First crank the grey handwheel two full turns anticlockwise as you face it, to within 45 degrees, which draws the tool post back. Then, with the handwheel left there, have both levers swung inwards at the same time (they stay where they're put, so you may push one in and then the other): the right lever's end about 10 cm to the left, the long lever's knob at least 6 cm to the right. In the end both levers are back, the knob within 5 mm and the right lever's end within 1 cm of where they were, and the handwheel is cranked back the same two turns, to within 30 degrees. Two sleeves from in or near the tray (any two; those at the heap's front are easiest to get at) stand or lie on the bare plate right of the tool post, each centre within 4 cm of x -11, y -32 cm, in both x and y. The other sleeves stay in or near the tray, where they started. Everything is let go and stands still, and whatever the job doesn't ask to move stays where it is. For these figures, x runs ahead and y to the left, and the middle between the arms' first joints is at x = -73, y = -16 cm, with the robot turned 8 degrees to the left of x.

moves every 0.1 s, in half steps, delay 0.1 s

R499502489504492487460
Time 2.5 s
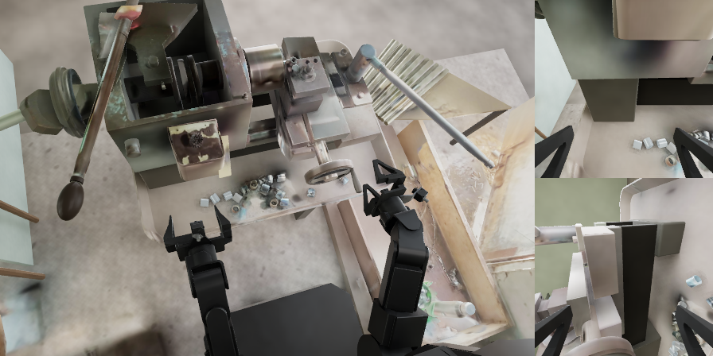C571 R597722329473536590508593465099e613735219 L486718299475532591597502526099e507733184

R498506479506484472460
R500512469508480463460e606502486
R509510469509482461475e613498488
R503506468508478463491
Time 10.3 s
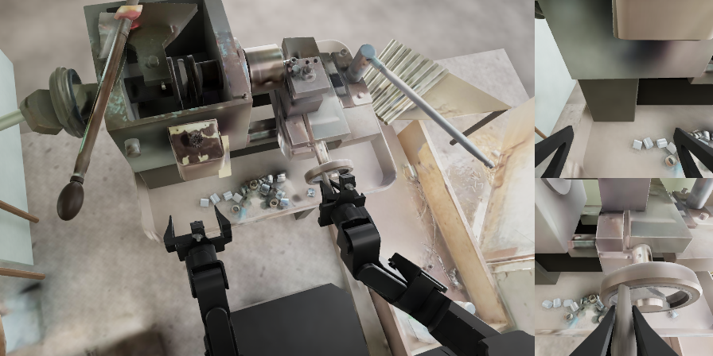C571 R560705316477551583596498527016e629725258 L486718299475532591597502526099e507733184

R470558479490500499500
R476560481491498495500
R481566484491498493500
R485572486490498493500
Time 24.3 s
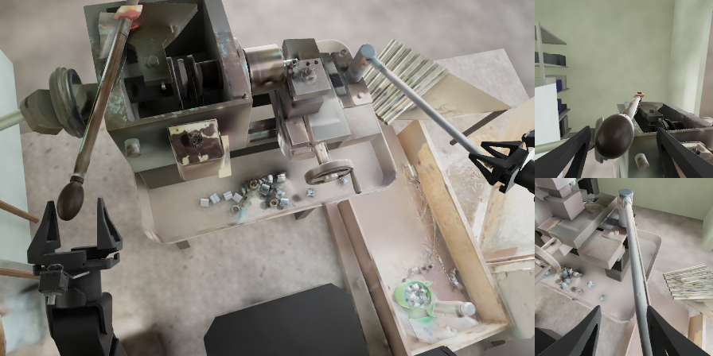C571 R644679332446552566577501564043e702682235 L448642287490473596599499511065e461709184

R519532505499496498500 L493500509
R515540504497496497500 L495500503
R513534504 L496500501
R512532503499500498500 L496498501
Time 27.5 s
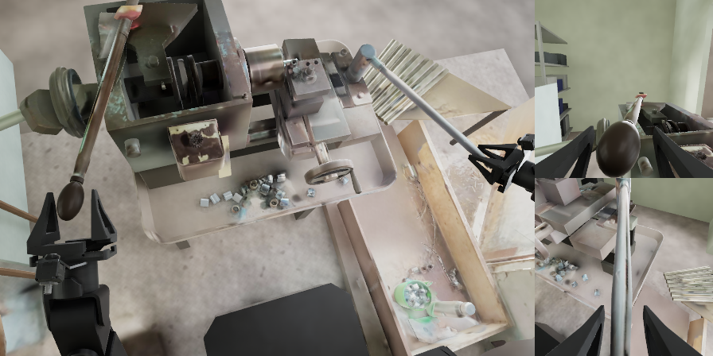C571 R647688333441551563573500568032e702683233 L447642288489474596599500511054e460708186

R500498500500500500492 L502502501500500500492
R500500500500500500492 L502500499502500501492
R500498500500500500492 L502500499501500498492
R500498500500500500492 L502500499501500498492
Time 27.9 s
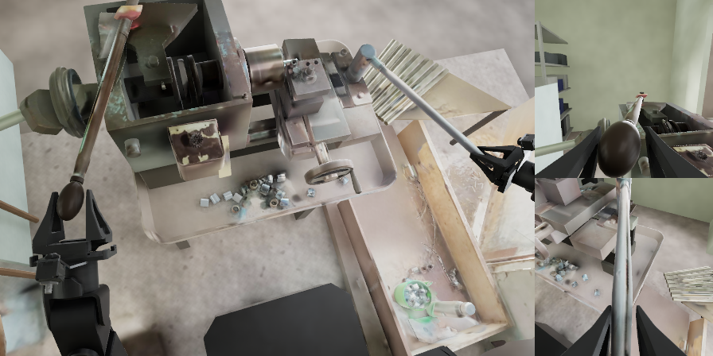C571 R647688333441551563573500569021e702683233 L446642288488474596599500512041e460708186

R500498500500500500492 L504500499502502501492
R500498500500500500492 L504500499502502501492
R500498500500500500495 L504500499501502498492
R500498500500500500495 L504500499501502498495
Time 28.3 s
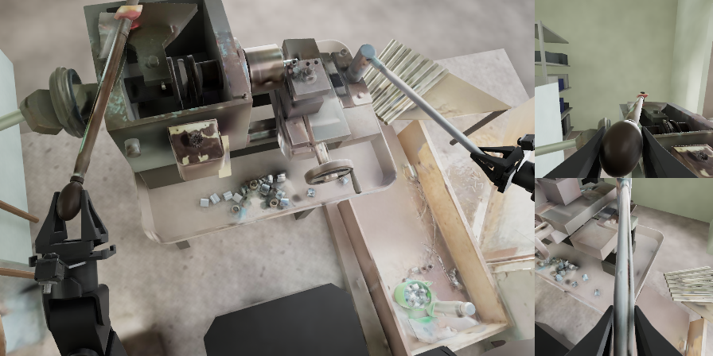C571 R647688333441551563573500569019e702683233 L446642288488474596599500512035e460708186

R500498500500500500506 L504498499502500501495
R480498482500508500500 L521498498502496501506
R458498463500518500500 L538500496500492500500
R434500446502514501500 L557498495502494499500
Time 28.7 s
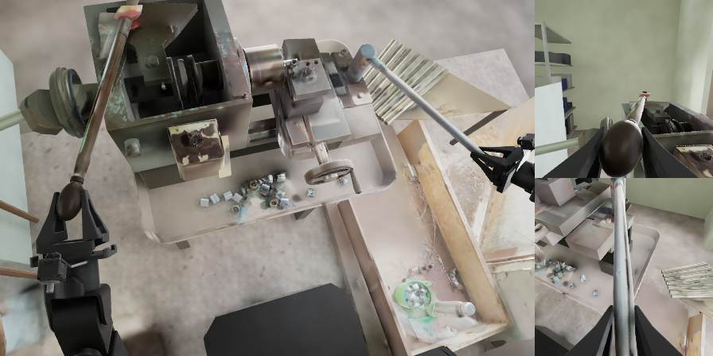C571 R646689332448552568579500561020e701686232 L447642288484476596599500517035e461709187

R426498444502510501500 L568498496504494499500
R446498462 L549498497
R449498465502500499500 L546498498504502499500
R453500468502508499500 L542498499502498499500
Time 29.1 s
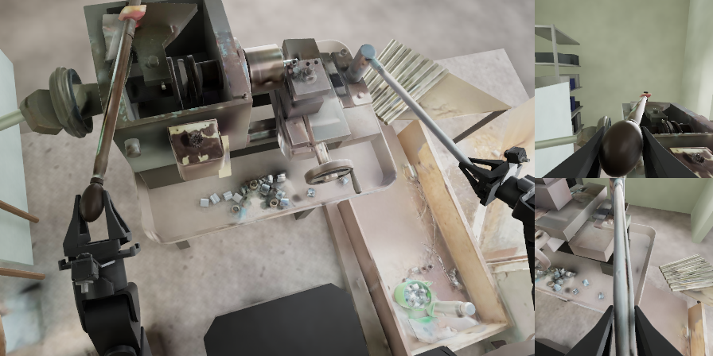C571 R639689326454552572584500554020e697693228 L454642288479475594598500522035e465713191

R443498466502504501500 L550498499502498499500
R458496474 L537498500
R466498480500498500500 L534498499502502499500
R469500483502502501500 L531500500
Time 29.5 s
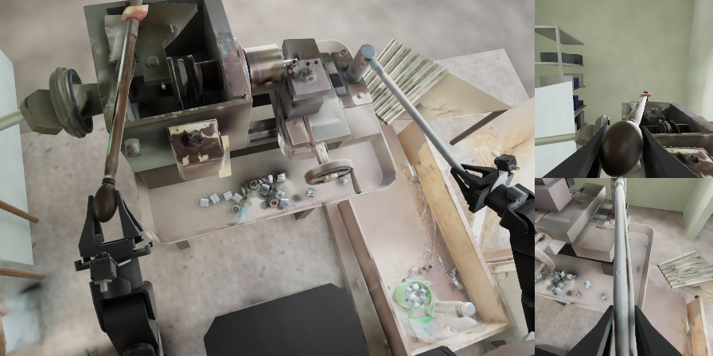C571 R634689322459552575587500549020e695697228 L458642288475475594597500526035e467715194

R466500482502502501500 L534498499504502499500
R469500483 L529500500
R471500486499498502500 L531498500502502499500
R473500486499500502500 L529500500
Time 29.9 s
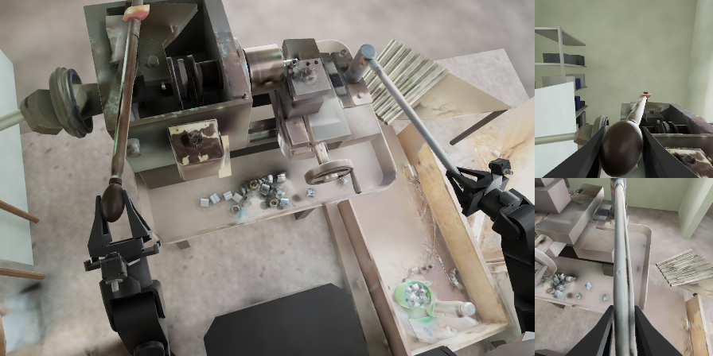C571 R631689321461551577589499545020e693699229 L461642288474474593596500527035e468716195

R471500486500500500500 L529500500502502499500
R475500487 L527500499
R480500490 L523498500
R483500493 L517500499
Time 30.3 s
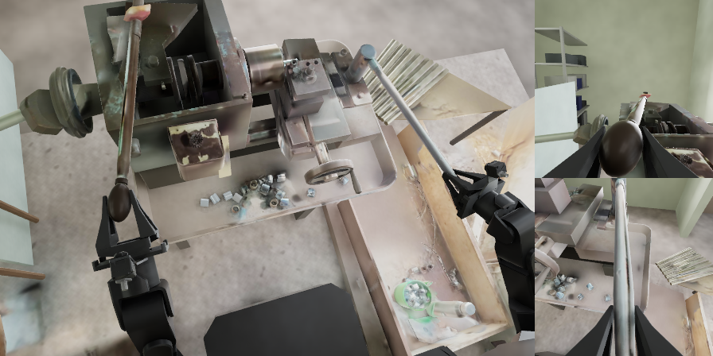C571 R629689320463551577590499543019e692701230 L463642288472475593596500528035e470717197

R485500494 L517500499
R485500494 L517500499
R485500494 L517500499
R485500494 L517500499
R485500494 L515500500
R485500494 L515500500
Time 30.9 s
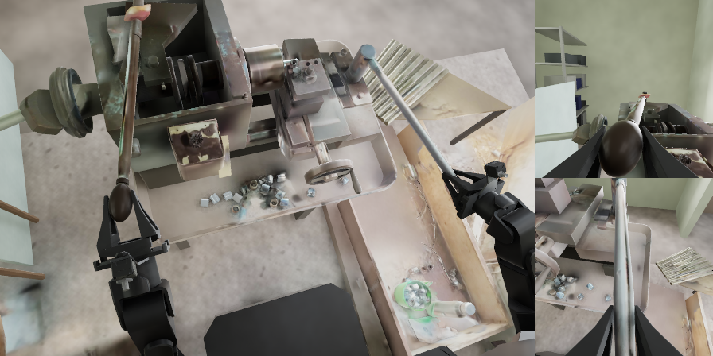C571 R628689319463552577590499543019e692701230 L463642288473474593596499528035e470717197

R485500494 L511500499
R485500494 L509500498
R485500494 L509500498
R509500507499488502500 L486500498500506500500
R532500519499480502500 L462500496500512500500
R566500537501484498500 L435500496499510502500
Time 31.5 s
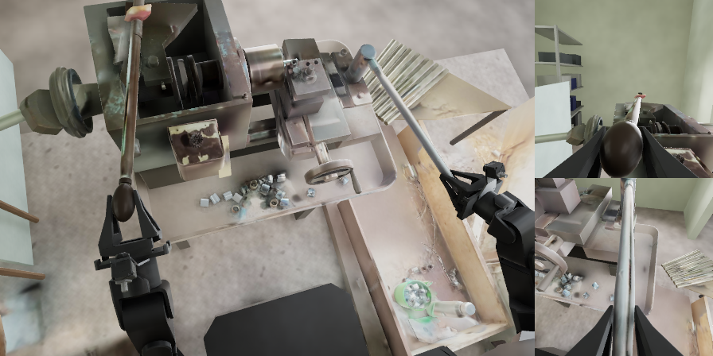C571 R628689319454550573585502552020e693699229 L465642288481473594598499519034e469716195

R580502547500484494500 L416502495498504501500
R557500534500494494500 L428504497
R549502532499496496500 L432506500496496499500
R539500530501490498500 L435504501499500498500
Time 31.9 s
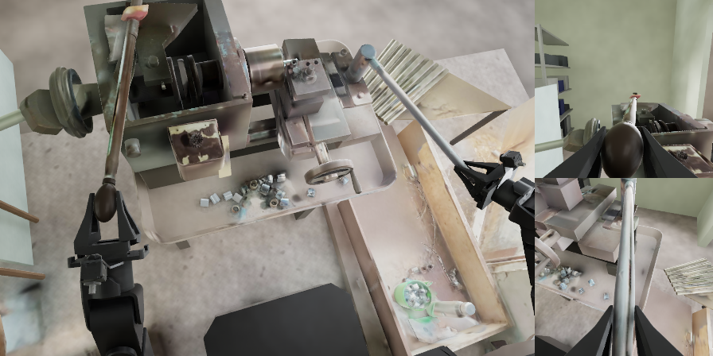C571 R636689325447550569579500561020e698691228 L458642288488473596599501512034e464712189

R552502537497494497500 L427504501497498497500
R538502527 L440506500497496497500
R533502524497500497500 L448506500497496497500
R528502520499496498500 L452506501499498496500
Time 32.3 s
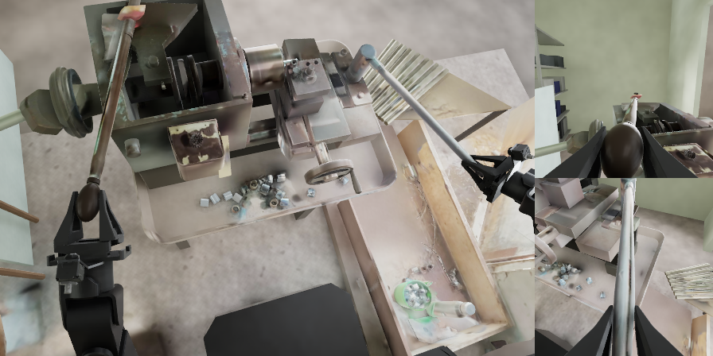C571 R642689329444550566576500565020e700687230 L452642288491473596600501510034e461710187

R529502523499496498500 L450506501
R528502520499496498500 L454506502497498495500
R526502520 L456506500
R524502519497498497500 L456506500
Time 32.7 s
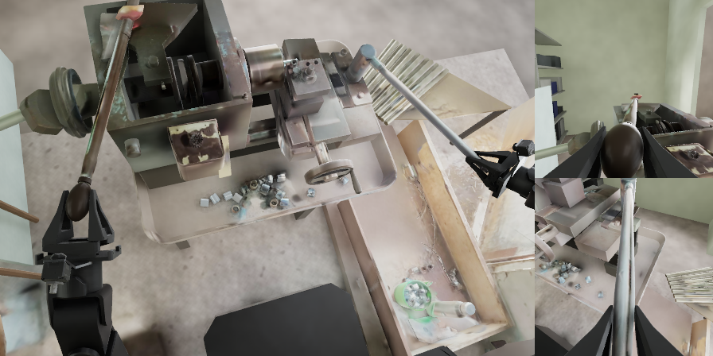C571 R645689331441550563573500568020e701685232 L449642288494473596600501507034e460708186

R522502517 L456504500499496498500
R522502517497498497500 L456504500
R515502513 L460504501497496497500
R514502510 L466504501497496495500
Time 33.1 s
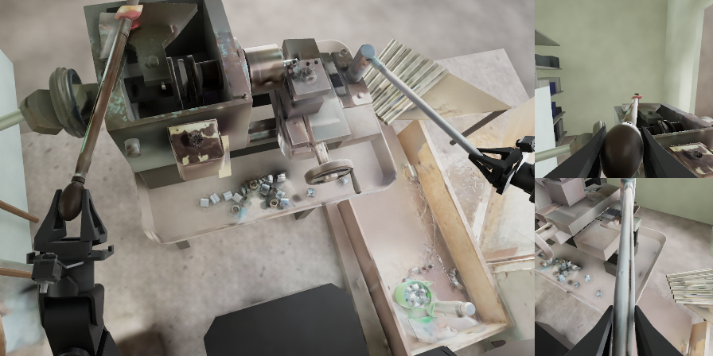C571 R647689333439550562571500570020e702683233 L446642289495473596600501506034e459707186

R509502505 L471504500497496495500
R509502505 L473504501497494495500
R509502505 L473504501499494496500
R509502507 L473504499
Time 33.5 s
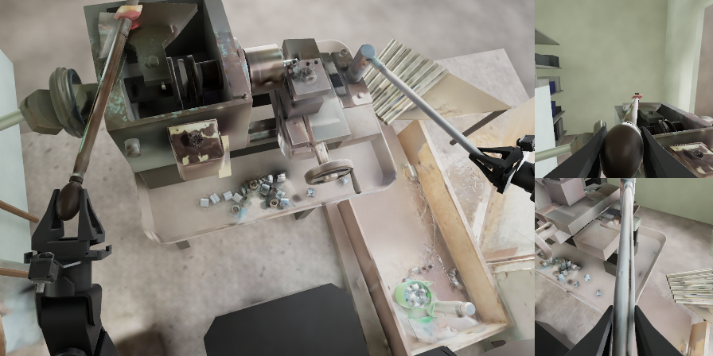C571 R647689333439550562571500570020e702683233 L446642289494473596600501506034e458707185

R509502507 L475504499
R509502505 L475506499
R507502504 L475506499
R507502504 L475506499
R504502501500500500522 L487502501499498498535
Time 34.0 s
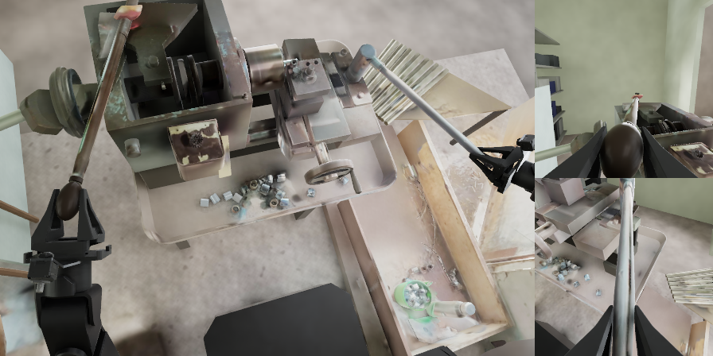C571 R647689333440551562571500570020e702682233 L446642289494473596600501506034e459707185

R500500500500500500522 L500500500500500500535
R501468498504510501514 L504504470500498500523
R502436494507518504500 L504512441501494498500
R490432485510510503500 L504514441
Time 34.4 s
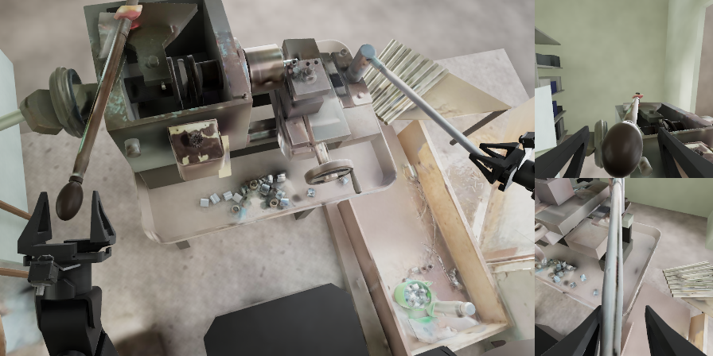C571 R650686334445551566578502563041e702683232 L446643284493473596600502508068e460708182

R471450463510504501500 L506516441501496498500
R458472443506504500500 L504516433501496498500
R446476427508502502500 L505520422499494498500
R458480451508498502500 L501512452
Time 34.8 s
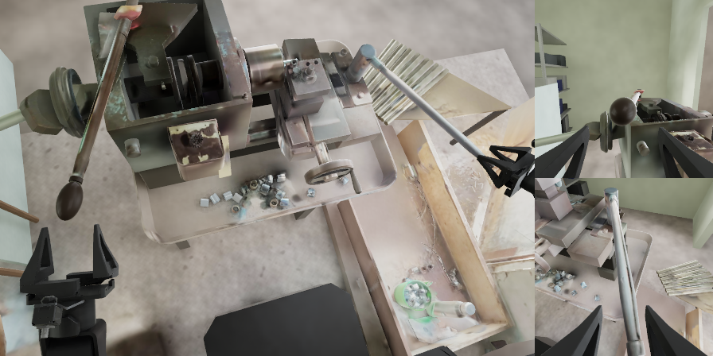C571 R646680327449549571582502557041e701686228 L447646272490474596599500511068e465711172

R458486451508498500500 L500500479
R458494443506504500500 L497496495
R442498424506502502500 L499498496
R455494446506498502500 L497498495
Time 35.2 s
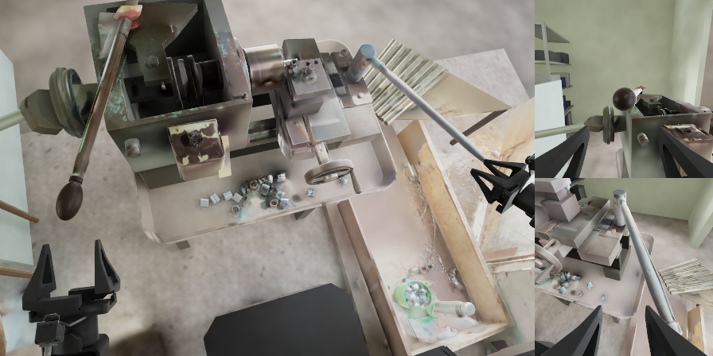C571 R639681318452548573584502554041e699691223 L448647270489475596599500512068e468712168

R453494454508498500500 L497498495
R451504453506504500500 L497498497
R429514435505500504500 L497498497
R445508451 L497498497
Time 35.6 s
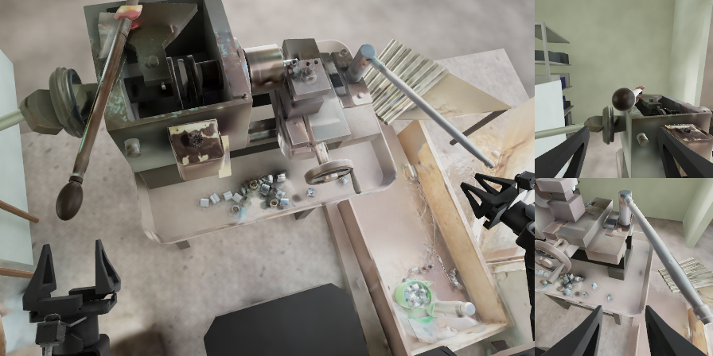C571 R632682310456546577587500550041e695697219 L448647270489475596599500511068e468712168

R446512464502498501500 L497498497
R443524474502504499500 L497498497
R417530462501498502500 L497498497
R442508471503498505500 L497498497
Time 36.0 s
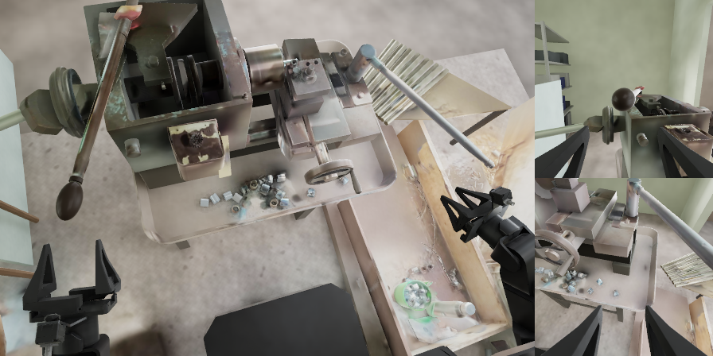C571 R625688306459548578588499547041e691703218 L448647270489475596599500511068e468712168

R444508484505498505500e450552507
R445520495506504502500e434562507
R424534491502500509500
R452518493
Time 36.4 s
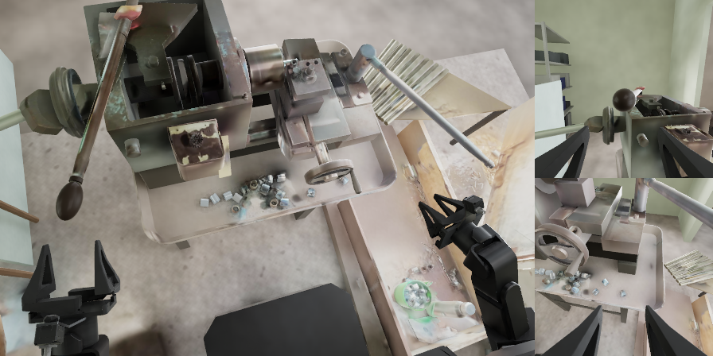C571 R613695304462547579590499544041e679714219 L448647270489475596599500511068e468712168

R457520498501500504500
R454530508504506501500
R431546504498504506500e411556492
R456530500e438538493
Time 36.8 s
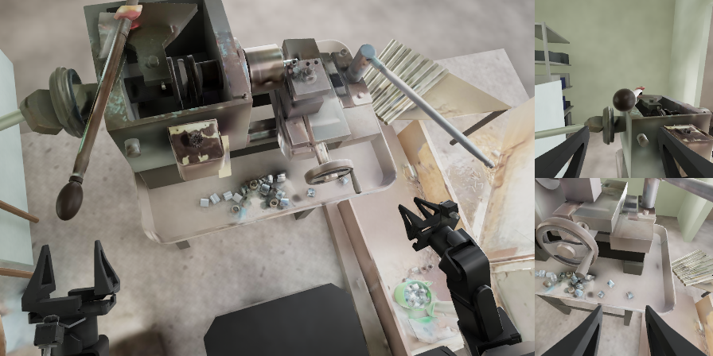C571 R605702304464546581591498541041e669721218 L448647270489474596599500511068e468712168

R459526505499504504500
R454532510502506501500
R432548506496504505500
R457530505
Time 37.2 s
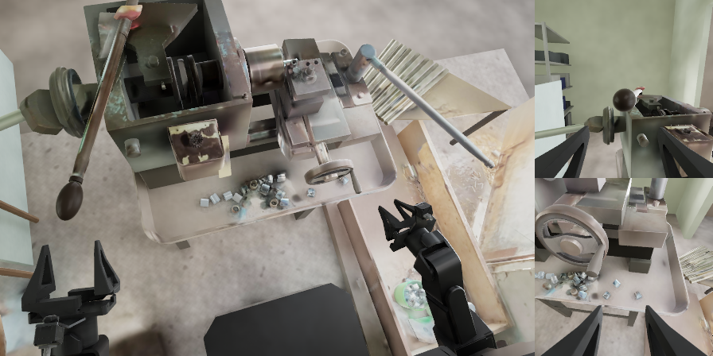C571 R598708305467546582592498539041e659727216 L448647270489474596599500511068e468712168

R461524520497504503500
R458522538500508500500
R441528540497508503500
R460520526
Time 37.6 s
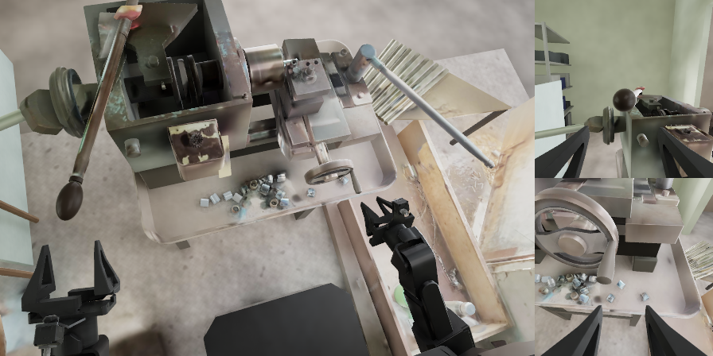C571 R588715310471548583594499534041e647732218 L448647270489474596599500511068e468712168

R475508528498504501500
R486500536499506498500
R480492540
R483496531499504502500
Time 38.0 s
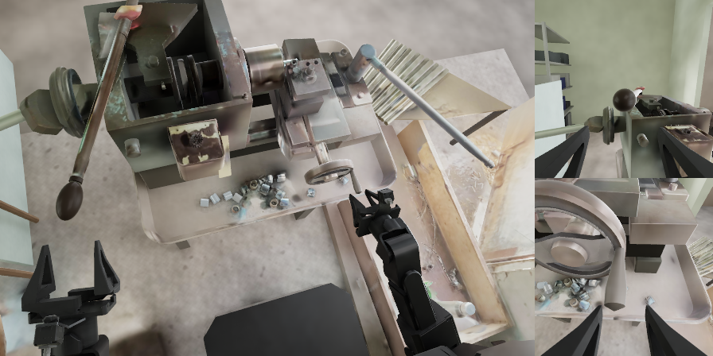C571 R585717314473550583595499531041e641733222 L448647270489474596599500511068e468712168

R489498524
R488496520499502502500
R490494520500502500500
R492494521
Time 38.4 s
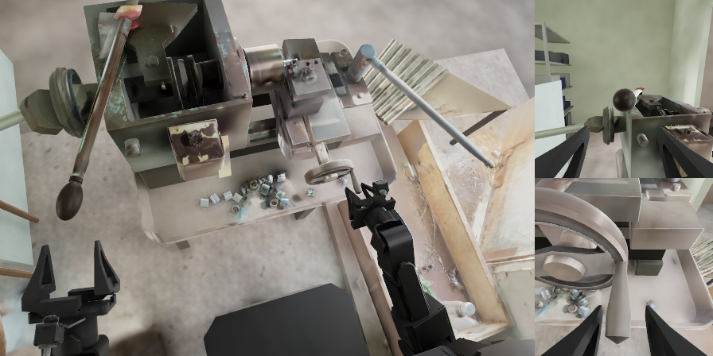C571 R583718319475551582596499529041e637734227 L448647270489474596599500511068e468712168

R491494518499504502500
R491494518
R490492512
R495492509
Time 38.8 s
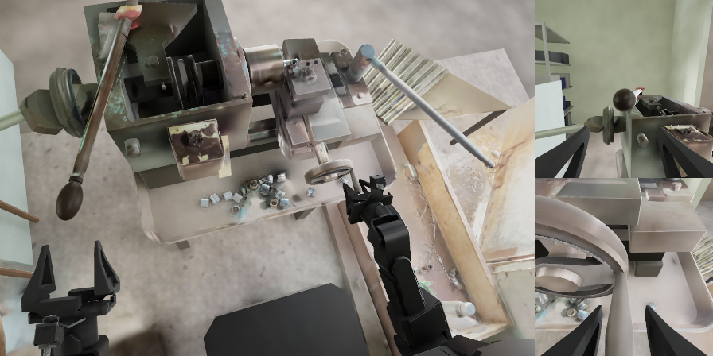C571 R582718321476552582596500528041e635734229 L448647270489474596599500511068e468712168

R497492503
R497492503
R497492503
R497492503
R497492503
R497492503
R497492503
R499492504
R499494504
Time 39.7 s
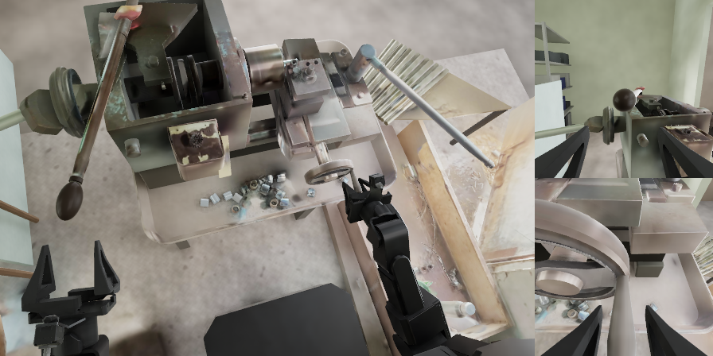C571 R582717321476552582596500528041e634734229 L448647270489474596599500511068e468712168

R499496502
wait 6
R502498501500500500495
R500498500500500500495
R500498500500500500492
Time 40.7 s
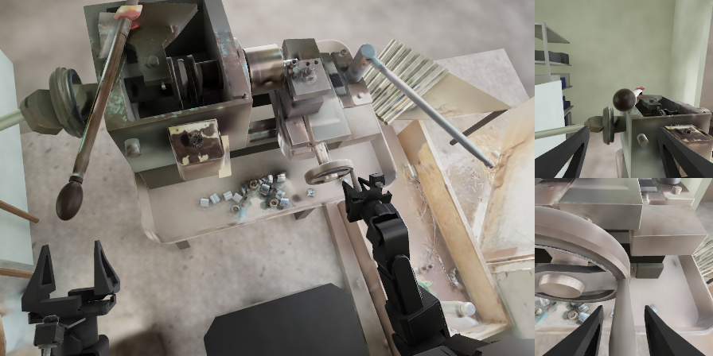C571 R582717322476551582596500528036e634734230 L448647270489474596599500511068e468712168

R500500500500500500492
R500500500500500500492
R500500500500500500492
R500500500500500500492
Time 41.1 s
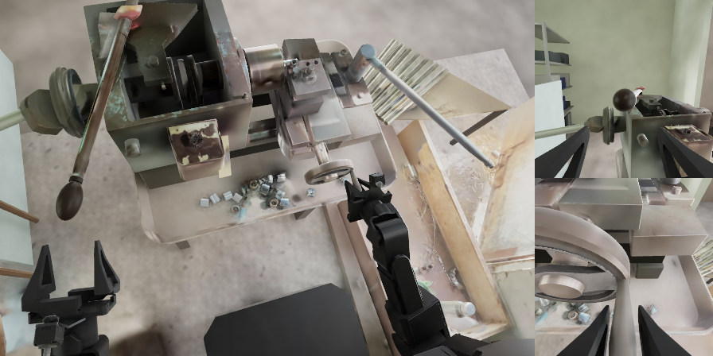C571 R582717322476551582596500528024e634734230 L448647270489474596599500511068e468712168

R500500500500500500492
R500500500500500500492
R500500500500500500492
R502500501500500500493
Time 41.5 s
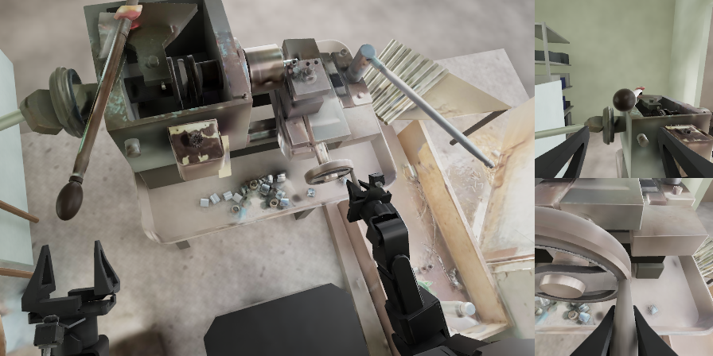C571 R581717322476551582596500528015e634734230 L448647270489474596599500511068e468712168

R502500501500500500495
R500500500500500500495
R501514498497500497506
R502530499495500496500
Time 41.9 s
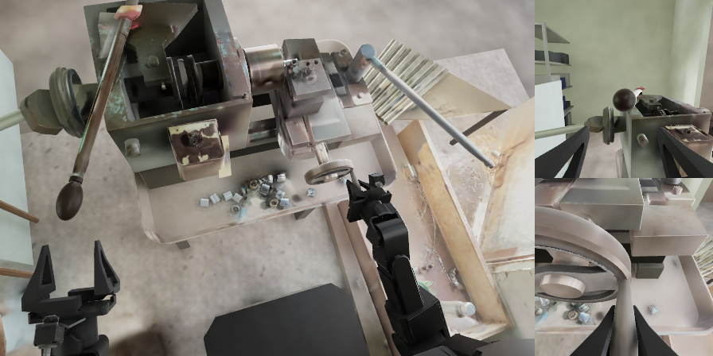C571 R581717322476551582596500528015e634734230 L448647270489474596599500511068e468712168

R501546496493500496500
R497564495489498495500
R491576493487498494500
R487584488487498494500
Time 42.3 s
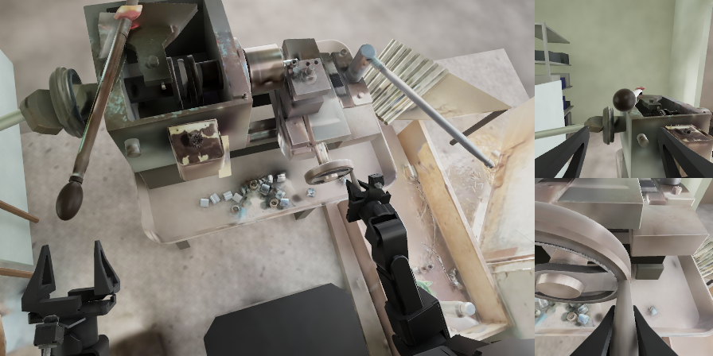C571 R581719322477550583596500527015e634734229 L448647270489474596599500511068e468712168

R478582483487496496500
R470576479488494497500
R461568475490492497500
R454564471490492497500
